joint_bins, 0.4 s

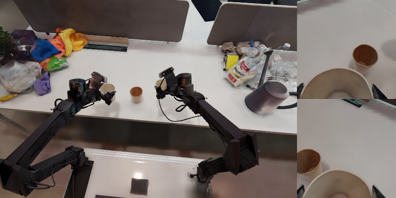R joints 27 83 61 -8 -13 -8, 386 -66 204, 64 58 -51, 67 -74 0, 73. L joints -9 57 44 -17 17 12, 321 197 214, 75 -44 -49, -51 -86 0, 73. Camera -124 -31 871, 53 3 -85, 9 -100 2

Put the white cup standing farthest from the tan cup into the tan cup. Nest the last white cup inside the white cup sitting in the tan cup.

129 129 129 128 129 127 206 129 128 129 127 129 129 204
